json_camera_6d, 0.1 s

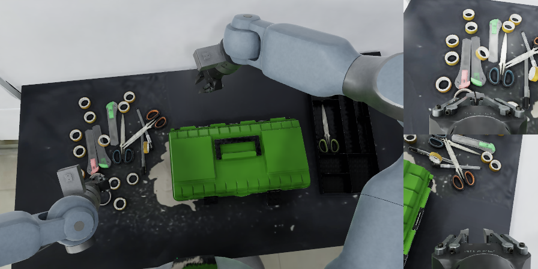R -8 -137 985, -34 22 91, -33 -94 11, 26. L -292 118 956, -13 -17 98, 96 -25 8, 3. Camera 1014, 0 -30 -95
{"right": {"position": [-0.008, -0.137, 0.985], "rotation": [-0.880, 0.266, -0.394, -0.331, -0.938, 0.106], "gripper": 0.026}, "left": {"position": [-0.292, 0.118, 0.956], "rotation": [-0.231, -0.953, -0.195, 0.965, -0.250, 0.081], "gripper": 0.003}}

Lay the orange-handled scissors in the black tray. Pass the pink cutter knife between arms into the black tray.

{"right": {"position": [-0.062, -0.118, 0.993], "rotation": [-0.808, 0.416, -0.417, -0.500, -0.859, 0.112], "gripper": 0.026}, "left": {"position": [-0.292, 0.118, 0.956], "rotation": [-0.231, -0.953, -0.194, 0.965, -0.250, 0.082], "gripper": 0.003}}
